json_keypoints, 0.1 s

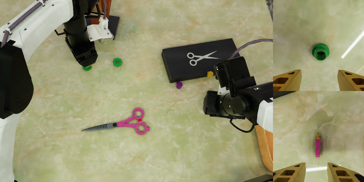R 255 -258 55, 32 -5 -94, -12 -99 1, 26. L 422 139 62, -1 1 -100, -86 -50 1, 45. Camera 2 3 707, 42 -4 -91, -2 -100 4
{"right": {"points": [216.4, -252.3, 168.7, 258.3, -235.1, 55.1, 252.5, -281.2, 55.5]}, "left": {"points": [423.1, 138.4, 182.4, 393.6, 122.9, 62.6, 449.4, 155.4, 62.1]}}

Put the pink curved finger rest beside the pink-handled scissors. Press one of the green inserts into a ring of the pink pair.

{"right": {"points": [222.1, -253.7, 155.5, 264.3, -235.7, 42.3, 258.8, -281.4, 42.3]}, "left": {"points": [423.6, 136.1, 168.8, 394.6, 120.1, 49.0, 450.4, 152.5, 48.6]}}
